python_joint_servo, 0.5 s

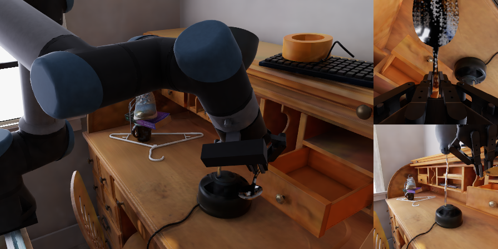R joints -252 -75 92 -109 -56 66, 443 -477 315, 54 14 -83, -61 75 -27, 9. Camera 68 -836 622, 48 78 -41, 85 -52 0
arm.servo_j([-4.393, -1.316, 1.599, -1.897, -0.982, 1.149])
arm.gripper.move(0.009)

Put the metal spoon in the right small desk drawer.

arm.servo_j([-4.156, -1.043, 1.385, -2.089, -1.000, 1.227])
arm.gripper.move(0.000)
